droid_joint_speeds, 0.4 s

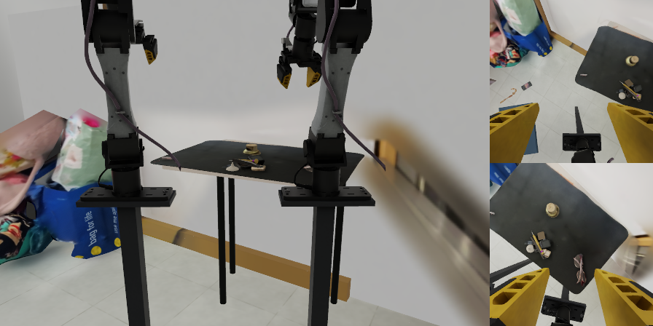R joints 6 75 82 -74 -1 -7, 280 -197 252, 40 6 -91, 23 -97 4, 62. L joints 14 76 98 -83 7 12, 273 277 319, 50 0 -87, 1 -100 0, 94. Camera -806 -43 312, 96 0 -27, 0 -100 0

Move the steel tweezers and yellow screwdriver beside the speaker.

[0.33, 0.10, -0.20, 0.18, 0.07, 0.05, 0.47, 0.00, 0.00, 0.00, 0.00, 0.00, 0.00, 0.00]
